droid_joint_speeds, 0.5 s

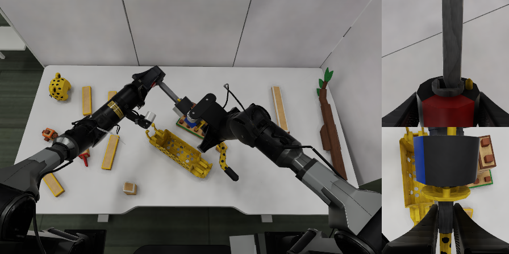R joints 40 91 -74 0 53 -9, 294 -56 227, 33 31 -89, 76 -65 5, 14. L joints -16 91 -48 34 -45 87, 420 98 298, 78 -63 -2, 21 29 -93, 52. Camera 4 -2 856, 43 -1 -90, 2 -100 2

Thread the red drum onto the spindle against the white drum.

[0.00, 0.00, 0.00, 0.00, 0.00, 0.01, 1.00, -0.08, 0.00, 0.06, -0.13, -0.02, 0.11, 0.89]
